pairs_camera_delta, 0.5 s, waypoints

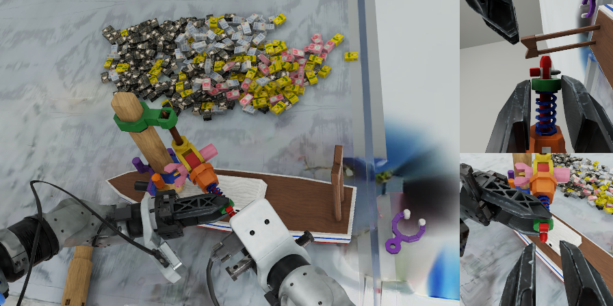R 17 92 610, -43 -39 81, 81 -57 16, 17. L -9 73 655, 98 -17 -6, 13 42 90, 22. Camera 717, -21 -55 -81

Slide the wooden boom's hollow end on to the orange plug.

R: position x=+0 y=+0 z=+0 grip=+1 | L: position x=+1 y=+1 z=-1 rotation rx=-0.2 ry=-0.1 rz=+0.0 grip=+16
